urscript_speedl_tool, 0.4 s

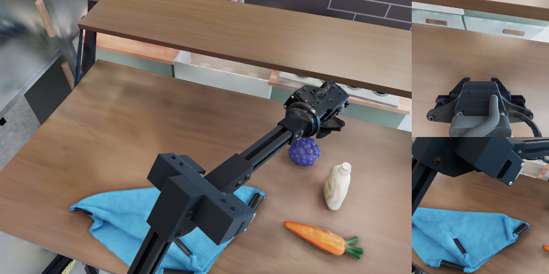R 193 507 414, 7 93 36, 98 -1 -17, 34. Camera 556, 0 79 62, 100 0 0

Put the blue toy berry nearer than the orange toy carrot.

speedl(in_tool([-0.008, -0.003, 0.015, 0.03, -0.04, 0.03]), a=5)
rq_move(96)
